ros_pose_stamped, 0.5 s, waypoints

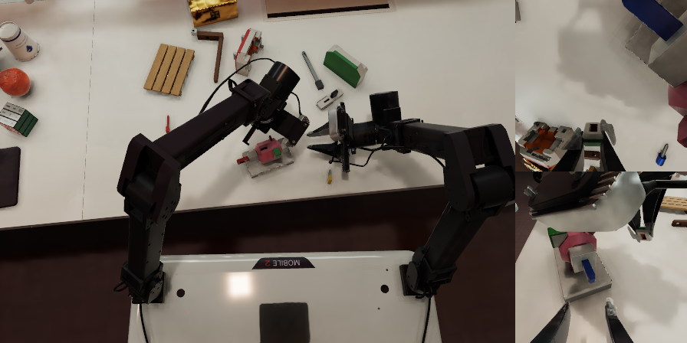R 330 -85 64, 4 94 -33, 100 -3 2, 27. L 399 25 82, 41 -8 -91, -72 59 -37, 15. Camera -36 55 902, 33 0 -95, -3 -100 -1
right_pose: {position: {x: 0.3296, y: -0.0847, z: 0.0643}, orientation: {x: -0.582, y: -0.572, z: -0.420, w: 0.396}}
right_gripper: {position: 0.0267}
left_pose: {position: {x: 0.3994, y: 0.0253, z: 0.0820}, orientation: {x: -0.435, y: 0.875, z: -0.130, w: 0.168}}
left_gripper: {position: 0.0154}

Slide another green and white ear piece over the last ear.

right_pose: {position: {x: 0.3269, y: -0.0840, z: 0.0651}, orientation: {x: -0.580, y: -0.570, z: -0.419, w: 0.405}}
right_gripper: {position: 0.0282}
left_pose: {position: {x: 0.3701, y: 0.0278, z: 0.1010}, orientation: {x: -0.282, y: 0.933, z: -0.027, w: 0.223}}
left_gripper: {position: 0.0000}
